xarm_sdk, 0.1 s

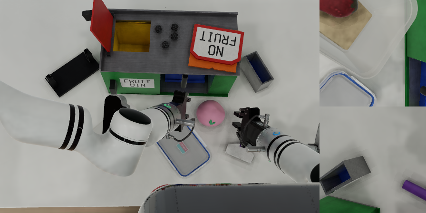R 313 -138 63, 55 19 -81, -83 9 -55, 21. L 344 -17 59, 41 -33 -85, 87 -12 47, 34. Camera 101 44 791, 32 -1 -95, -2 -100 0
right.set_servo_cartesian([312.7, -138.3, 62.8, -146.1, 12.2, -88.3])
right.set_gripper_position(297)
left.set_servo_cartesian([344.4, -17.1, 59.3, 150.8, 13.9, 74.4])
left.set_gripper_position(492)

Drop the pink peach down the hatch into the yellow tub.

right.set_servo_cartesian([319.5, -141.4, 56.9, -151.6, 13.6, -93.5])
right.set_gripper_position(283)
left.set_servo_cartesian([341.0, -25.4, 56.3, 151.7, 14.1, 74.5])
left.set_gripper_position(493)
